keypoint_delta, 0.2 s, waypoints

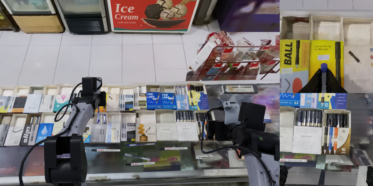R 311 710 243, -4 88 47, 100 2 4, 94. L -194 850 440, -2 83 56, 100 1 3, 7. Camera 934, 1 88 48, 100 -1 0

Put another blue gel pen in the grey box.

R500500500495500500504500500 L501516487492517469507517469
